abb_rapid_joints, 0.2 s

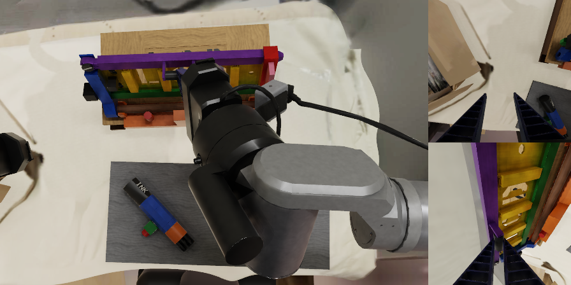R joints -68 -41 67 -117 -25 68 83, 453 34 197, 66 30 -69, -71 -7 -70, 15. L joints -38 78 -37 -121 67 82 23, 340 300 143, 20 5 -98, 26 -97 0, 44. Camera 304 1 749, 10 -3 -100, 0 -100 3
T_ROB_R: MoveAbsJ [-68.5,-41.5,67.0,-116.7,-25.1,67.9,83.5], vmax, fine, tool0;
T_ROB_R: g_MoveTo 14.5;
T_ROB_L: MoveAbsJ [-37.8,77.8,-37.2,-121.4,67.3,81.7,22.6], vmax, fine, tool0;
T_ROB_L: g_MoveTo 44.3;

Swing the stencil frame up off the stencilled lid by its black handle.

T_ROB_R: MoveAbsJ [-67.3,-41.9,67.5,-122.0,-23.1,71.7,85.9], vmax, fine, tool0;
T_ROB_R: g_MoveTo 0.0;
T_ROB_L: g_MoveTo 44.5;
